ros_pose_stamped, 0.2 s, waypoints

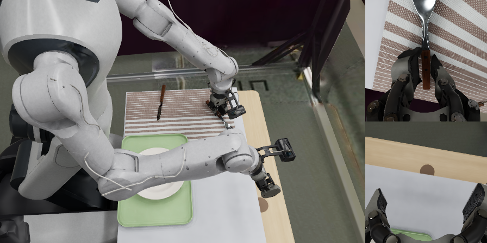R 554 -251 195, 55 8 -83, 16 -99 1, 121. L 460 154 19, 1 -3 -100, -89 -46 0, 12. Camera 244 -753 1202, 5 59 -81, 100 -6 1
right_pose: {position: {x: 0.5543, y: -0.2515, z: 0.1954}, orientation: {x: -0.953, y: -0.078, z: -0.293, w: 0.016}}
right_gripper: {position: 0.1206}
left_pose: {position: {x: 0.4595, y: 0.1539, z: 0.0194}, orientation: {x: 0.856, y: -0.517, z: 0.015, w: 0.011}}
left_gripper: {position: 0.0124}

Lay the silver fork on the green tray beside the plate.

left_pose: {position: {x: 0.4605, y: 0.1542, z: 0.0415}, orientation: {x: 0.856, y: -0.517, z: 0.020, w: 0.014}}
left_gripper: {position: 0.0000}
